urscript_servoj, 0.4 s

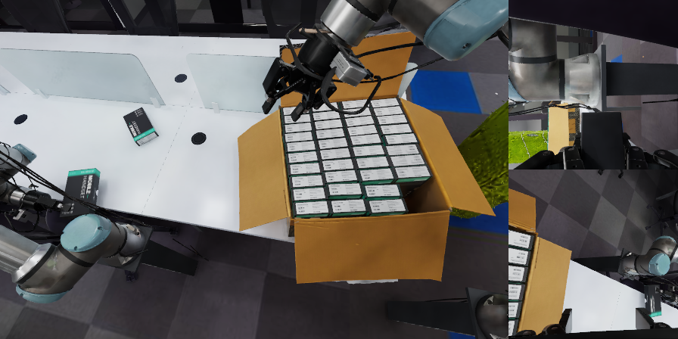R joints 136 -65 44 -81 -57 26, 278 68 505, -28 50 -82, -32 76 57, 71. L joints 155 -54 106 -65 -112 85, 84 878 65, -4 -98 -20, 1 20 -98, 41. Camera -62 20 879, 46 18 -87, 19 -98 -10
servoj([2.3775, -1.1311, 0.7681, -1.4073, -0.9962, 0.4458]) # right
rq_move(50) # right
servoj([2.7017, -0.9499, 1.8566, -1.1277, -1.9556, 1.4845]) # left
rq_move(136) # left

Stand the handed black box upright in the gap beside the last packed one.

rq_move(47) # right
servoj([2.7029, -0.9702, 1.8510, -1.1016, -1.9545, 1.4860]) # left
rq_move(251) # left
